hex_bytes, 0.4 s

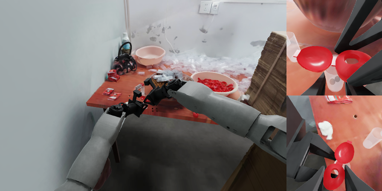R 13 490 643, -66 64 39, 51 0 86, 29. L 2 537 656, 67 32 67, 70 1 -71, 27. Base. Camera 563, -1 58 81, 100 1 0

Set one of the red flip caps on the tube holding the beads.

7DB8248007EF7D3810C19800800800800800800C6C800800800
